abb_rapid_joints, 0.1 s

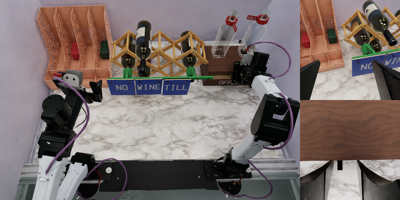R joints -17 97 66 -13 -11 -10, 433 -399 97, 72 -1 -69, -1 -100 0, 37. L joints -11 31 48 -17 2 0, 250 257 340, 98 -19 0, -19 -98 0, 85. Camera -170 42 941, 49 -1 -87, -1 -100 0
T_ROB_R: MoveAbsJ [-16.8,97.1,65.7,-13.0,-10.7,-10.3], vmax, fine, tool0;
T_ROB_R: g_MoveTo 37.1;
T_ROB_L: MoveAbsJ [-10.6,31.2,48.3,-17.0,2.1,-0.4], vmax, fine, tool0;
T_ROB_L: g_MoveTo 85.5;

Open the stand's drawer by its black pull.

T_ROB_R: MoveAbsJ [-16.1,98.6,65.3,-12.4,-10.1,-10.4], vmax, fine, tool0;
T_ROB_R: g_MoveTo 0.0;
T_ROB_L: g_MoveTo 85.7;
